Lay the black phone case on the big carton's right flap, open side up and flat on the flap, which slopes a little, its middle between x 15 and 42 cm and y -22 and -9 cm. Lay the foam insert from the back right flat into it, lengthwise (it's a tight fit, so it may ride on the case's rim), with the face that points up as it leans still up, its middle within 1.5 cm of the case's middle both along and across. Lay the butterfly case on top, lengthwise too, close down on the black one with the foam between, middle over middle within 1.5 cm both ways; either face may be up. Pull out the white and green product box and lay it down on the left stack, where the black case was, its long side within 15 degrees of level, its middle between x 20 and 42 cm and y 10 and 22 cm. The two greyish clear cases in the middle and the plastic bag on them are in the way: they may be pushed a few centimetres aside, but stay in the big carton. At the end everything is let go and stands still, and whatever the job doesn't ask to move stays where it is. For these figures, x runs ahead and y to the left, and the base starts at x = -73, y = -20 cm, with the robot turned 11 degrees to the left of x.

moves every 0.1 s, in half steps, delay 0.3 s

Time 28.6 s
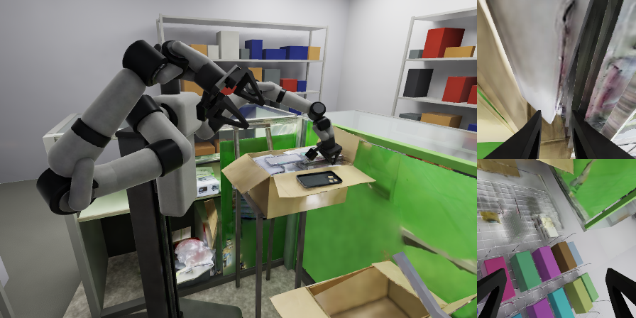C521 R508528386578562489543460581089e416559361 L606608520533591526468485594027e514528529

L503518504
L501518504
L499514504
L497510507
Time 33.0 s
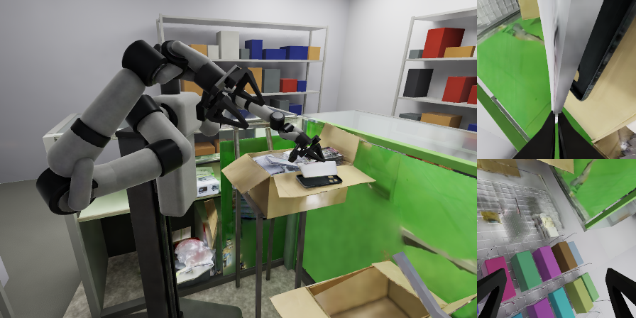C521 R508528386578562489543460581089e415559362 L586593487568561459478570568003e487537559

L495504493e506490497
L499498496
L503488495
L503488495
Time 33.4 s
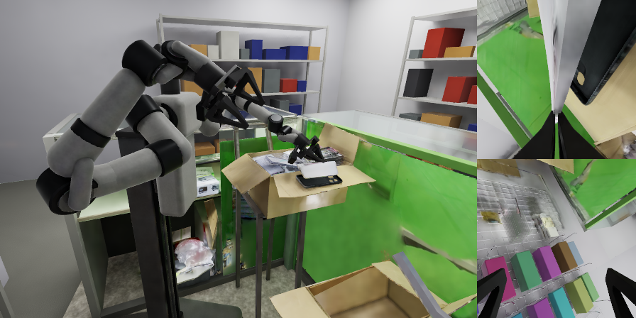C521 R508528386578562489543460581089e415559362 L585595486569558457479573565003e487537560

L504488497
L504488497
L504488497
L504490497
L503490495
L502492498
L502492498
L502494498
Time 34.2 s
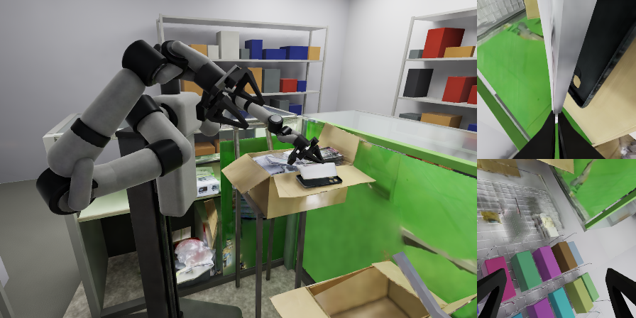C521 R508528386578562489543460581089e415559362 L584595486569558457479573565002e487536559

L502494498
L502494498
L502494498
L502494498
L502494498
L502494498
L502496498
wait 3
L498504500499498496498
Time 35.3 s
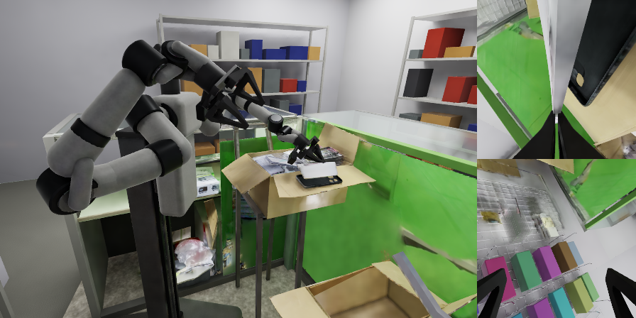C521 R508528386578562489543460581089e415559362 L585594486569558457480573565002e487536559

L498510498499496494498
L493516495501496492498
L491526497503494493498
L489526496501494496498e511494494
L491522496501496496498e515488491
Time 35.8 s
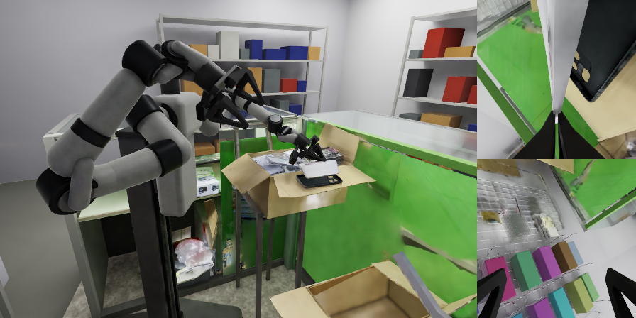C521 R508528386578562489543460581089e415559362 L586593486573554459482574564002e487536559

L491518497
L498504498
L498504500500500502514
L498506500500500502514
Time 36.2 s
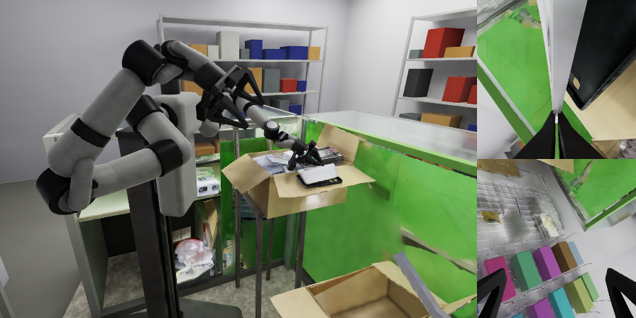C521 R508528386578562489543460581089e415559362 L584597485577552462482575564002e489536558

L498506500500500502511
L498506502
L498504502
L498506502
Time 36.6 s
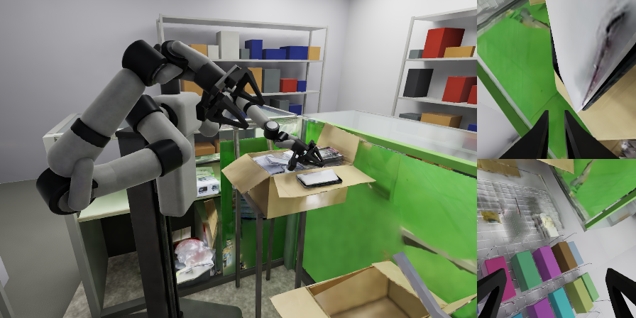C521 R508528386578562489543460581089e415559362 L584597485577551462482574564014e489536558

L500500500
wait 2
L498504500
L498506502
L489496506
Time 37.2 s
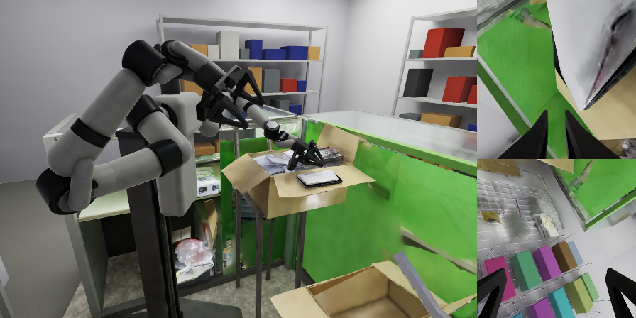C521 R508528386578562489543460581089e415559362 L585596485577551462483575564015e489536558

L479488510
L476482525505502503500
L483476542509500506500
L502466558514500512515
L516466564519502517515
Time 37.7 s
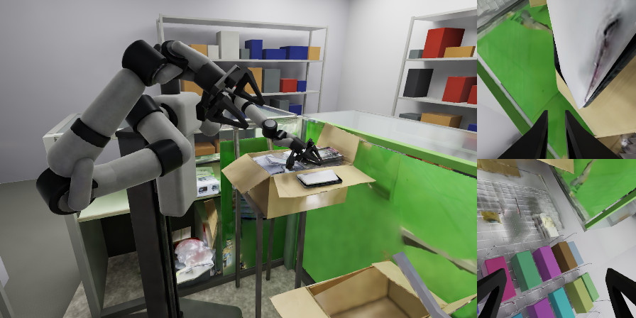C521 R508528386578562489543460581089e415559362 L582595486576553462483573566015e486537560

L521474557515500514508
L518474556517500513500
L513476559522502518500
L518476554517500513500
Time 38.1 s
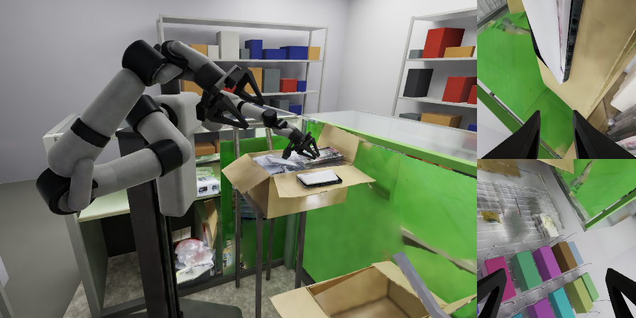C521 R508528386578562489543460581089e415559362 L581591496569564467477563575029e477544565

L518474554519502513500
L511484561524504520500
L516482552519500513500
L512492555519502515500
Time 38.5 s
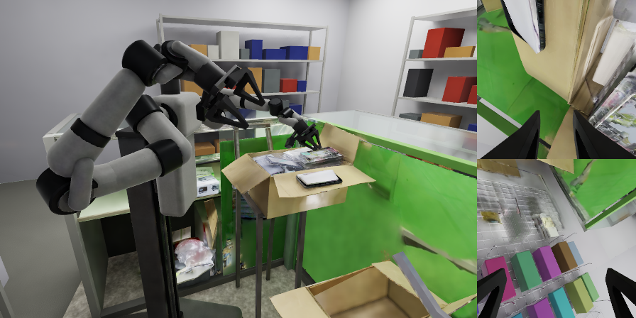C521 R508528386578562489543460581089e415559362 L584586507561575475472551582029e478541564

L503508562525506524500
L510510579531502525500e539440469
L510506569531504523500e542448462
L501516538519502517500
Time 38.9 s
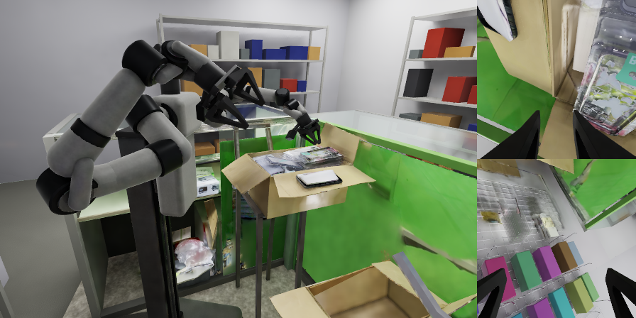C521 R508528386578562489543460581089e415559362 L586584517551584484470535589029e483531562

L495530538515502518500
L493532540515502518500
L500528547517500515500
L497520527512502512500
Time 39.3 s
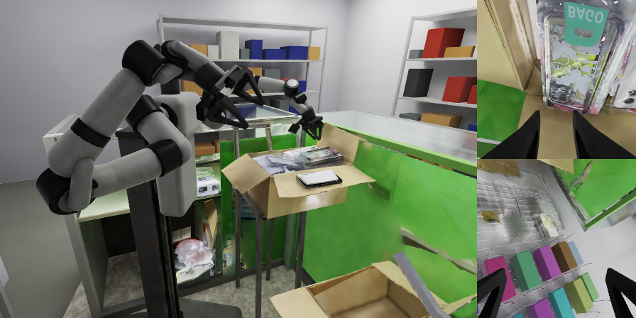C521 R508528386578562489543460581089e415559361 L589582528541591498469516594029e490520556

L496520523508502511500
L496520523508502511500
L496518523508500509500
L495518519506500509500
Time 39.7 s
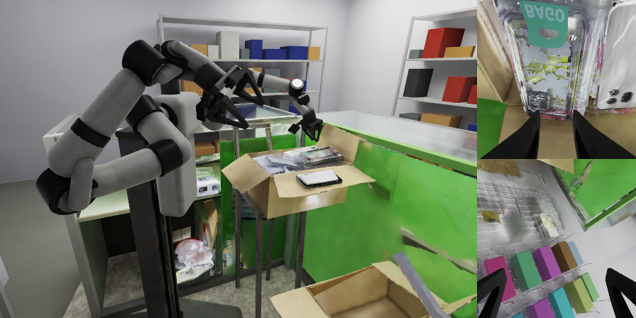C521 R508528386578562489543460581089e415559361 L589585535533594507470504595029e494517551

L495518519505500507500
L495516515505498505500
L492516514503500508500
L495514519505500507500
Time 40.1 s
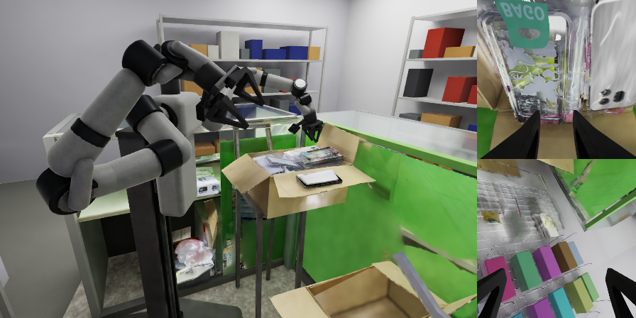C521 R508528386578562489543460581089e415559361 L589586538530595510471499596029e496516549

L497514515505500505500
L493514507
L493512505
L493510507
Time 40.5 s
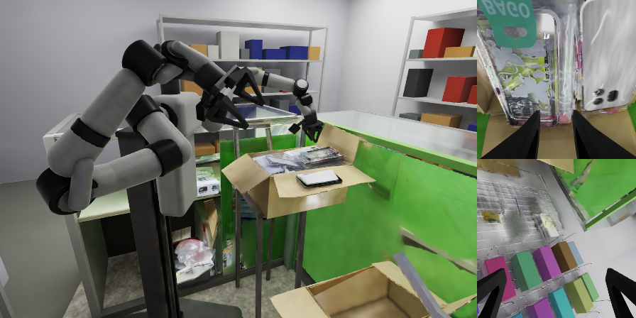C521 R508528386578562489543460581089e415559361 L589587540527595513471495595029e498516547

L493510507
L493510507
L495510507
L495510507
L497508507
L497508505
L497508505
L497506505
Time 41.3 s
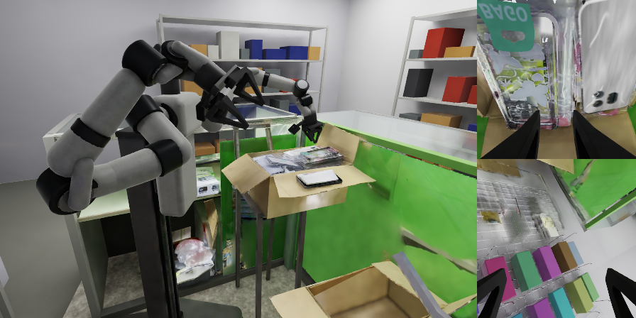C521 R508528386578562489543460581089e415559361 L589588540526596514471494596029e499516547

L496504503
L498504502
L498504502
L498504502
L498504502
L498504502
L498504502
L498504502
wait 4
L502512502498498500500
L506520501
L510532500498496502500
L514534498
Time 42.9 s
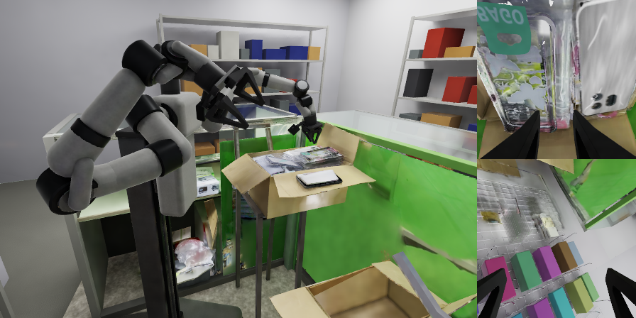C521 R508528386578562489543460581089e415559361 L589589541526596514471494595029e499517546

L511528496
L509524494498498500500
L511516496
L511512496
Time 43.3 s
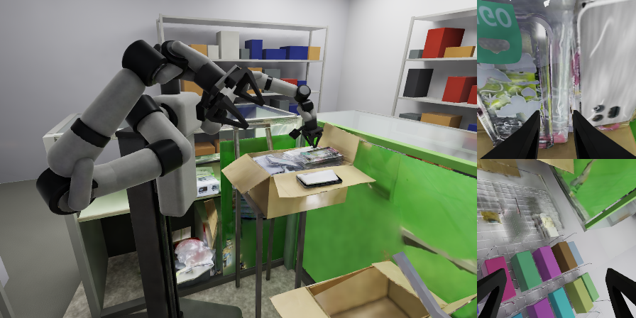C521 R508528386578562489543460581089e415559361 L590596542523596514469493595029e502519544

L509512494
L509510496
L507508495
L501508496
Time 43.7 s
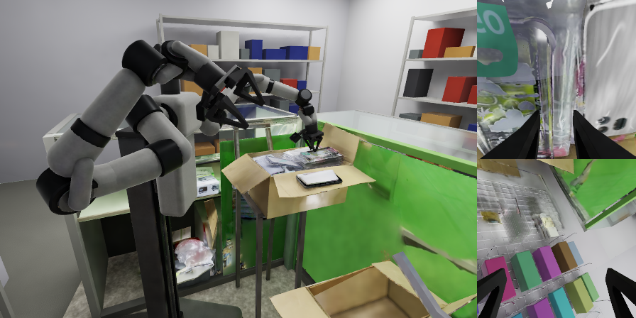C521 R508528386578562489543460581089e415559361 L591599542522597514468494595029e503521543

L499508496500500498492
L502506498500500498492
L500504498500500500485e503496495
L500504498500500500487
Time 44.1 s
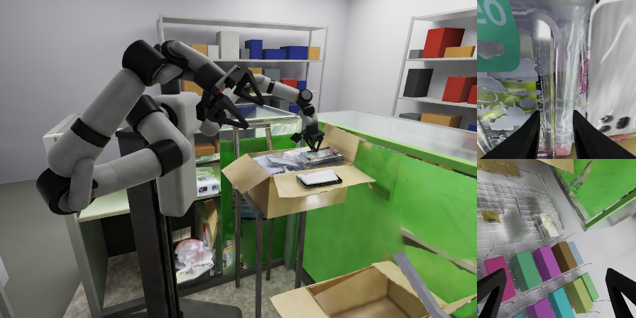C521 R508528386578562489543460581089e415559361 L592600542523596514468494595028e504522543

L498502502500498500490
L498502500500500500494
hold
hold
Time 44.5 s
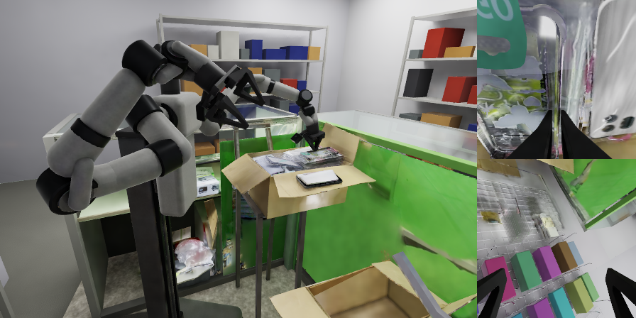C521 R508528386578562489543460581089e415559361 L592600542524596512468496595008e504522542

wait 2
L508494501503500493498
L517484503504500487499
L525472506504500477499
L530462511505500469499
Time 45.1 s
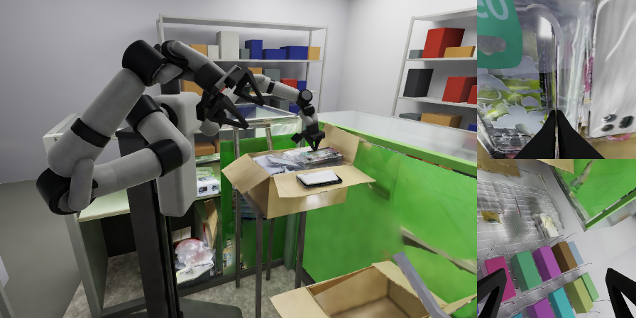C521 R508528386578562489543460581089e415559361 L593600542525596513468495595002e504521543

L528460509504502467499
L530456507506502466499
L527456503506502464499
L525458502504502465499
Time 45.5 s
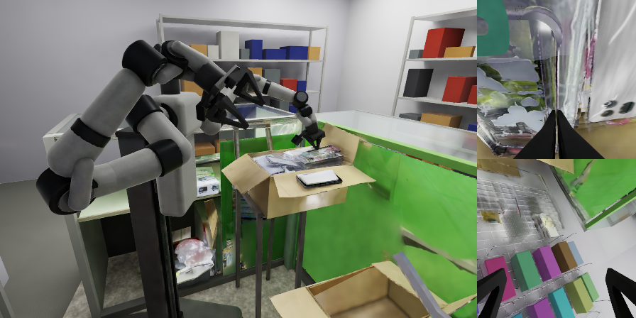C521 R508528386578562489543460581089e415559361 L595598543536592516469495595002e500521547

L519460505502500467499
L517460505505500469499
L512452500501500482499
L510446498499498492499
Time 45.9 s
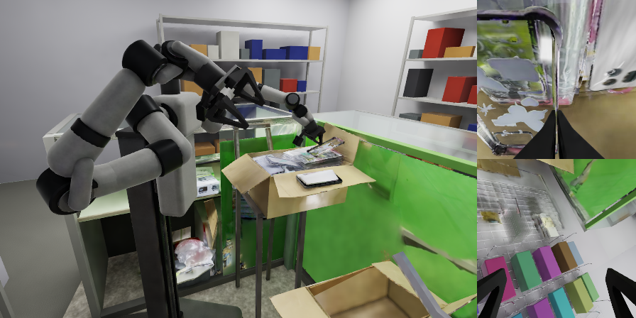C521 R508528386578562489543460581089e415559361 L600593544556580520470497595002e492525555

L510446498
L510454500
L504476501
L505484503
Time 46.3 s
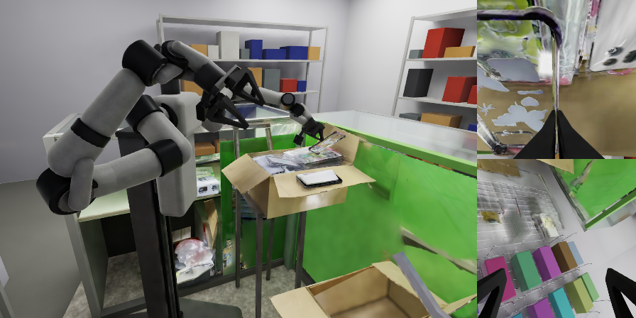C521 R508528386578562489543460581089e415559361 L601586545566572521471499596002e487529559

L505486503
L504486501
L504486501
L505486503
L505486503
L504486501
L504486501
L504486501
L505486503
L504486501
L504486501
L504488501
L502490502
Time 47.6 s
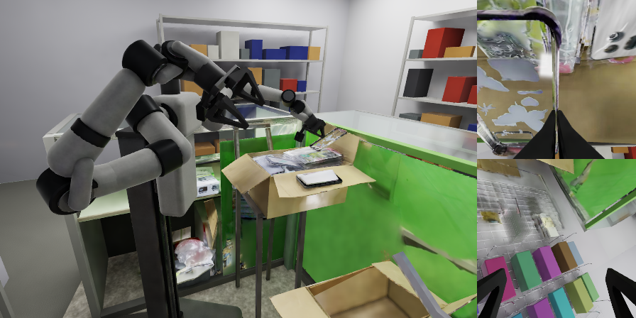C521 R508528386578562489543460581089e415559361 L602583544566572521471499596002e487528559

L502490502
L504490501
L504488499
L504490501
L504490501
L504488501
L504490501
L502490500
L504490499
L504490499
L498490486500500502499
L493490473501500504499
L487488450501500508499
L481490430502500512499
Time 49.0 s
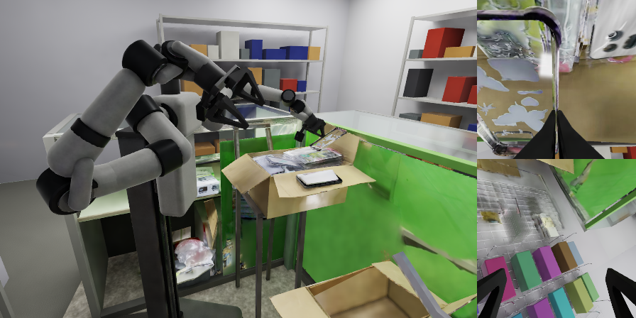C521 R508528386578562489543460581089e415559361 L602583545566572522470499595002e487528558

L482490434504502511499
L485488438504500511499
L482490434502498512499
L478490425504500511499
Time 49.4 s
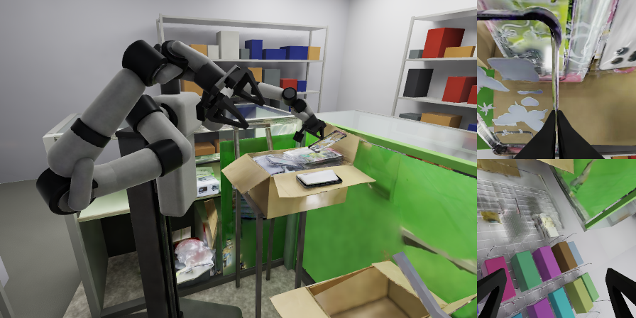C521 R508528386578562489543460581089e415559361 L598583536560577523469496595002e489524557

L479492427504502513499
L479494429504500513499
L479492429504500513499e524476465
L477494427504500513499e524480463
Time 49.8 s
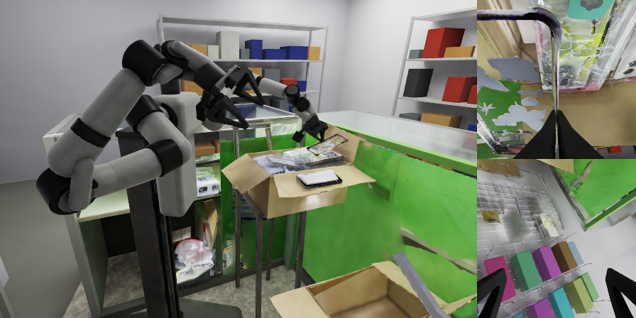C521 R508528386578562489543460581089e415559361 L594583524553582524468492595002e492519553

L475502429505500515499
L476510437505498515499
L478516437502498514499
L476522437503498516499
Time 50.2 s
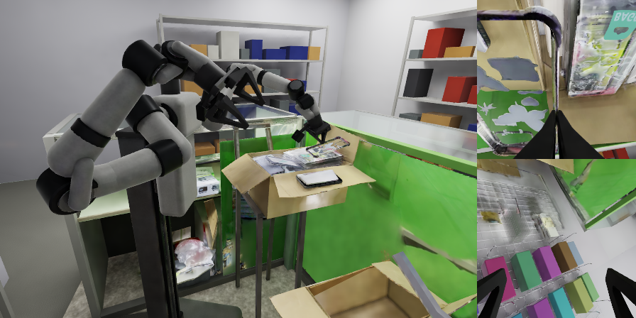C521 R508528386578562489543460581089e415559361 L588581507543586526471486595002e498512544

L479528451505498515499
L483534460504500511499
L487536472502498510499e520522484
L486536476501498508499e517528491
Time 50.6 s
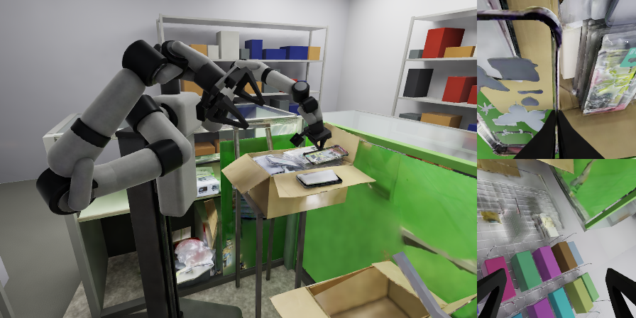C521 R508528386578562489543460581089e415559361 L583585495533590528471481594002e503509536

L491528483501498506499
L492522487501498506499
L496514487
L496512489501498504499
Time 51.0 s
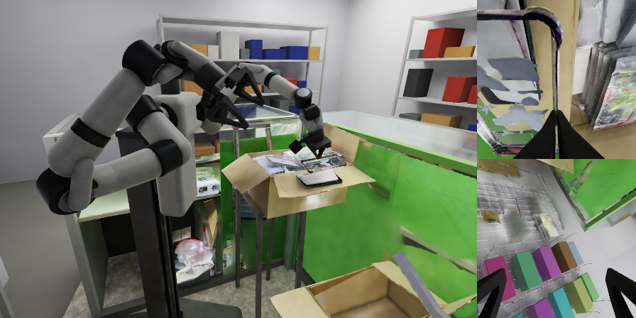C521 R508528386578562489543460581089e415559361 L580591490527591530473477593002e507511532

L496512489e508520499
L498512490e507522503
L497512492
L497510496500500502498
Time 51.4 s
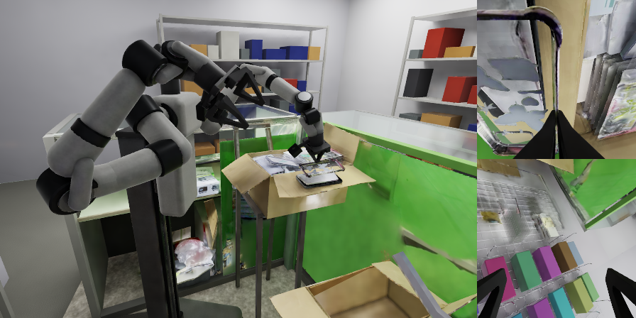C521 R508528386578562489543460581089e415559361 L578594488524592532472475593002e508512530

L497508494
L499508494500500502498
L499504496
hold
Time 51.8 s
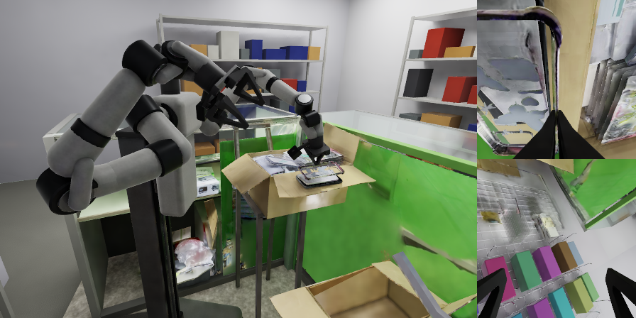C521 R508528386578562489543460581089e415559361 L577596486523592531473475593002e509515530

hold
hold
hold
hold
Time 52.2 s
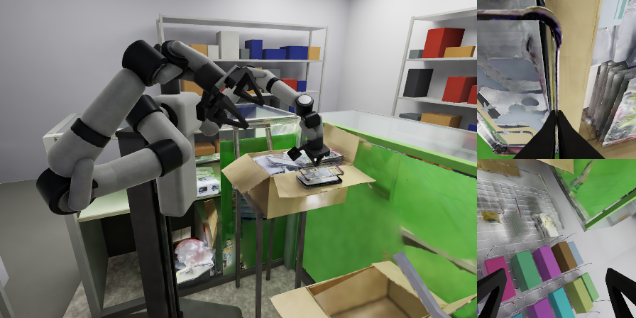C521 R508528386578562489543460581089e415559361 L577597486522592532473474593002e509515530

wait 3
L500506500
L500512500
L500516500498500500498
L500516500
L502510502
L502510502
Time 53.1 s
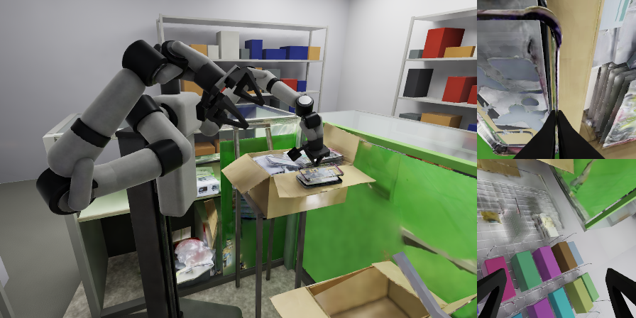C521 R508528386578562489543460581089e415559361 L577598486521592532473475593002e509515530

L500514502499500496498
L500514502
L496514503
L498516502
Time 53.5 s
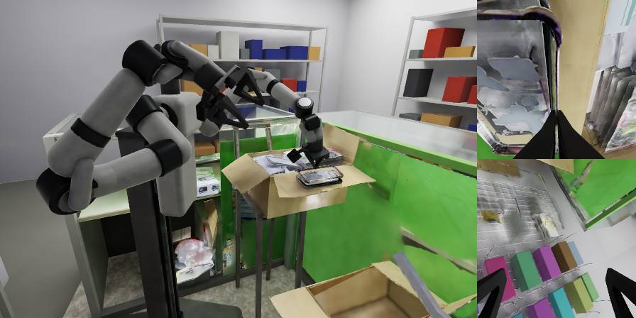C521 R508528386578562489543460581089e415559361 L577600486522593531472475593002e510516530

L498514500
L496516503498500500498
L500500500500500500499
L500500500
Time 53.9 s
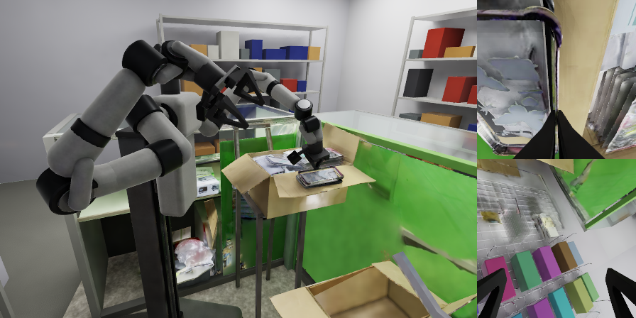C521 R508528386578562489543460581089e415559361 L578601486523592531472476593002e510517530

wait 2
L498502502500500500517
L498502502500500500517
L500500500500500500512
hold
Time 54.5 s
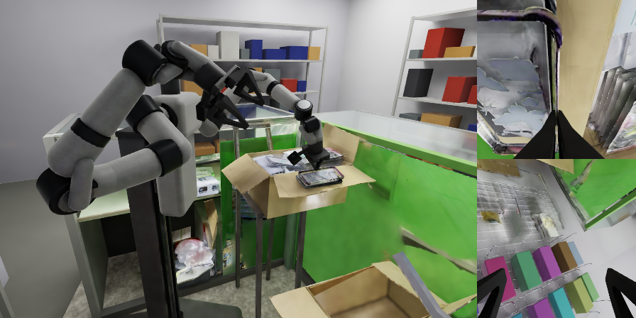C521 R508528386578562489543460581089e415559361 L578601486523592531472476593004e510517530

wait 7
L495490497
L491478494
L482468499492500503511
L474460505485500507510
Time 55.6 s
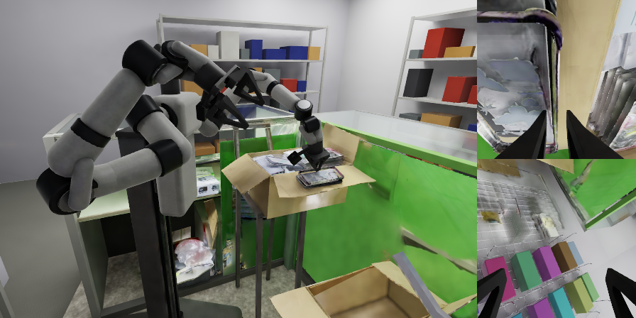C521 R508528386578562489543460581089e415559361 L578601486523592530472476593017e510517530

L473470521476498512506
L471486532470496516500
L470496538469494518500
L468498536467496518500
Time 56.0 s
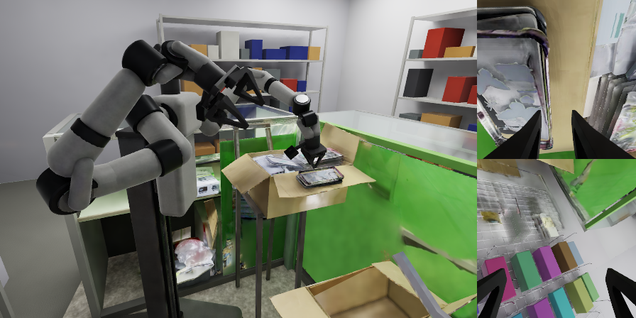C521 R508528386578562489543460581089e415559361 L574597486519595526473480594027e507516533

L471498532466496516500
L473504533466496516500
L477514531470496516500
L480522524474494515500e487518519
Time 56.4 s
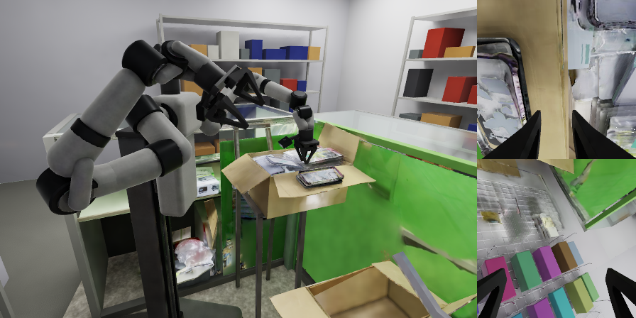C521 R508528386578562489543460581089e415559361 L566596493505600503473498596028e500521546

L481528518480496514500e492512512
L492512510489498506500
L499502504490498502500
L493510505491500504500
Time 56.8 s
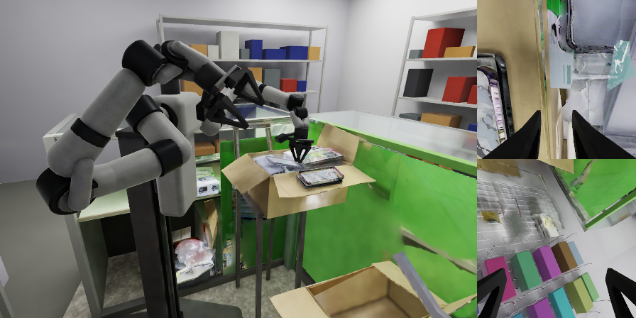C521 R508528386578562489543460581089e415559361 L561599498493599484469513594028e496526551

L495510507491498504500
L491516508491498506500e502498500
L491516508491498506500e504494497
L496510509493500505500
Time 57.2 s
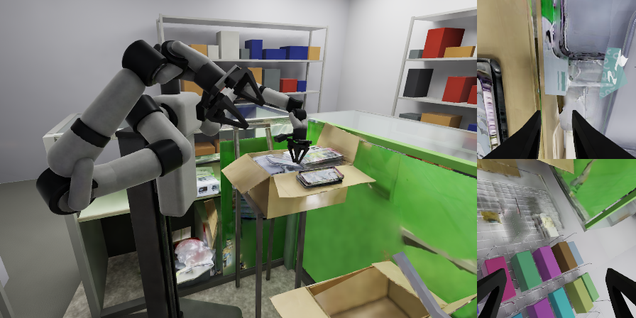C521 R508528386578562489543460581089e415559361 L560599499491597479469518593028e495527552

L501500504494500501500
hold
hold
hold
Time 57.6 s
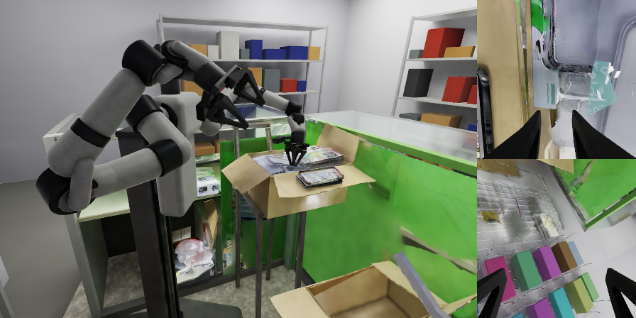C521 R508528386578562489543460581089e415559361 L557603501487595472466522591028e495528553

hold
L500508500
L500512498
L498514498
L497514496
L497514496e509490492
